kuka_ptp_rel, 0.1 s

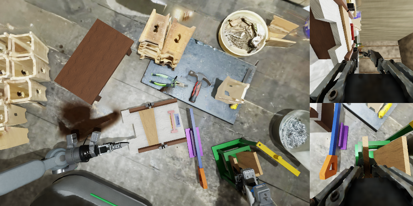R joints 14 13 -101 87 61 -9 -13, 377 -453 149, 33 18 -92, 64 -76 8, 12. L joints 77 -50 17 -80 -101 8 49, 281 32 198, 59 -81 0, 0 0 100, 35. Camera 423 -39 1003, 8 4 -100, 41 -91 0

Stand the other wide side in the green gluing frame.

R: PTP_REL {A1 -0.04, A2 -0.10, A3 0.17, A4 0.05, A5 -0.09, A6 -0.08, A7 -0.08}
R: GRIP(0.0)
L: GRIP(36.2)
